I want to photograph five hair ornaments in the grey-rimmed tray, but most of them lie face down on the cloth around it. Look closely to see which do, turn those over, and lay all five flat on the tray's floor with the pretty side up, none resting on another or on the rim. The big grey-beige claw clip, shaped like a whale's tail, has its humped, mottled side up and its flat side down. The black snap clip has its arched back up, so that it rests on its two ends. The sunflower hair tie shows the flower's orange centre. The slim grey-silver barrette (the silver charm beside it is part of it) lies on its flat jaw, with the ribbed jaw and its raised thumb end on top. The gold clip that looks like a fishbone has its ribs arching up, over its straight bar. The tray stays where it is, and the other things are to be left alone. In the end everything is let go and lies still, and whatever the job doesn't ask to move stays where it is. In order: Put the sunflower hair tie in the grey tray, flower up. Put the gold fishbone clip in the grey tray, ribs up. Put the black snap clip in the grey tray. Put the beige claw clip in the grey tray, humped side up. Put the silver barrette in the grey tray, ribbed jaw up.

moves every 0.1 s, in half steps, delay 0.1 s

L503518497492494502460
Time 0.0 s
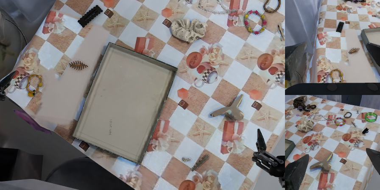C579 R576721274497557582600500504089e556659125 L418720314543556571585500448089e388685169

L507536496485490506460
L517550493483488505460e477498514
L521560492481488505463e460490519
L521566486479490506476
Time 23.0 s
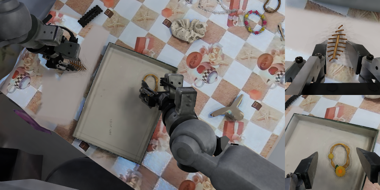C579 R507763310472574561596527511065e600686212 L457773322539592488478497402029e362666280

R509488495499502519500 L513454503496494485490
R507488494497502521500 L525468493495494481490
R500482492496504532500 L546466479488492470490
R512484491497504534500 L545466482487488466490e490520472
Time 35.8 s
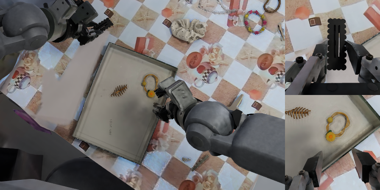C579 R514764296473590533579501561048e609653238 L472763349544584531560498420028e366662286

R578492483494502493500e526448464 L526490458500506500490e503482512
R551494488e513456486 L519494470e504476515
R549492491497500497500 L516494475500506500490
R562492483495498495500 L519490470502506499490
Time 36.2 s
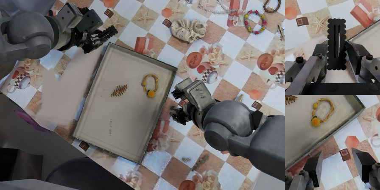C579 R525763294475592531579501561048e612647233 L476762343545585529557498418028e366660287

R578492483494500493500 L526490460500508500490
R549494491 L517494471
R551496490497502497500e507468479 L516494473500504500490e506482513
R564494485495500495500e509462473 L520492468500504500490e509480516
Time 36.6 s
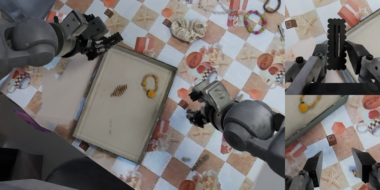C579 R536761291477593527578501562048e615641224 L479760336546584528554498416028e366659288

R581492486494502493500 L526490460500508500490
R552494492497502495500 L518492474
R551494490495502495500 L516496473500504500490
R562492485493500496500 L518498468500506500490e510490514
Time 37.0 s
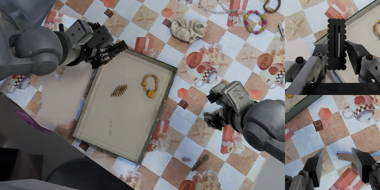C579 R548760288480595523578501562048e616635218 L483758331547584527552499414028e368657290

R575492488495502495500 L524500458500508500490e515488519
R552496492e503476479 L514500475
R544500492497502497500e500478492 L511516480500504500490
R543502490495500495500 L510530485500504500490
